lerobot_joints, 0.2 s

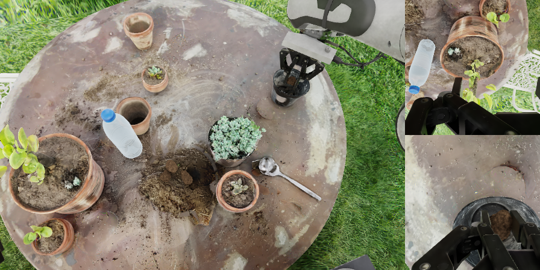R joints -9 35 -5 -91 13 108 31, 611 -407 119, -23 22 -95, 78 63 -4, 32. L joints 4 -64 8 -161 3 126 6, 344 366 389, 48 -1 -88, -2 100 -2, 89. Camera 220 34 841, 39 -14 -91, -34 -94 0
{"right_j1.pos": -9.2, "right_j2.pos": 34.5, "right_j3.pos": -4.7, "right_j4.pos": -90.7, "right_j5.pos": 12.6, "right_j6.pos": 108.3, "right_j7.pos": 30.9, "right_grip.pos": 36, "left_j1.pos": 4.1, "left_j2.pos": -63.6, "left_j3.pos": 7.5, "left_j4.pos": -160.8, "left_j5.pos": 2.7, "left_j6.pos": 125.6, "left_j7.pos": 5.6, "left_grip.pos": 100}

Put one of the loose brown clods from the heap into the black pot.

{"right_j1.pos": -11.0, "right_j2.pos": 35.9, "right_j3.pos": -4.0, "right_j4.pos": -88.6, "right_j5.pos": 14.6, "right_j6.pos": 107.1, "right_j7.pos": 28.7, "right_grip.pos": 0, "left_j1.pos": 4.1, "left_j2.pos": -63.6, "left_j3.pos": 7.5, "left_j4.pos": -160.8, "left_j5.pos": 2.7, "left_j6.pos": 125.6, "left_j7.pos": 5.6, "left_grip.pos": 100}
